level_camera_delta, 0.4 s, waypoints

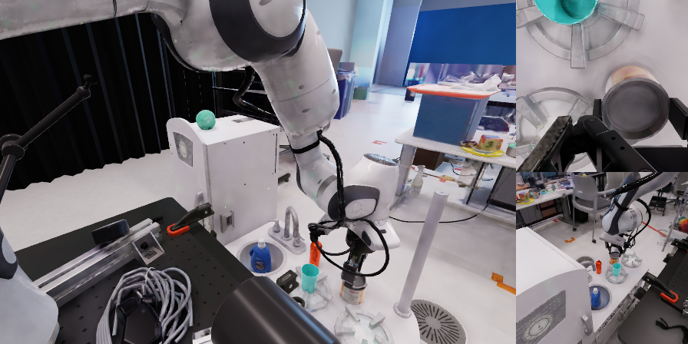R 254 549 502, -2 100 1, 59 0 81, 64. Camera 619, 0 43 90, 100 0 0

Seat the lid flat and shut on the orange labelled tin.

R506510503500501499460
